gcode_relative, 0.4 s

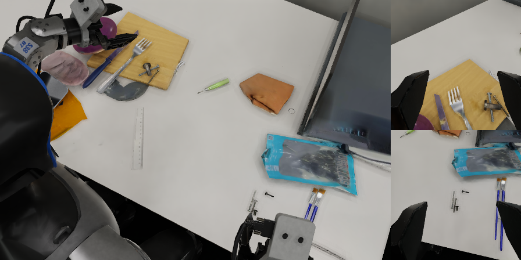R 183 -268 179, 68 33 -65, 39 -92 -5, 66. L 347 189 155, 85 -34 -40, -41 -91 -10, 67. Camera 68 -202 756, 28 21 -94, 60 -80 0

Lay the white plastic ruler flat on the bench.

T1 G91 G1 X10.9 Y3.0 Z-15.3 A-0.8 B3.5 C0.1 S56.9
T2 G91 G1 X-8.5 Y-15.1 Z-10.0 A4.8 B2.1 C-6.6 S58.1
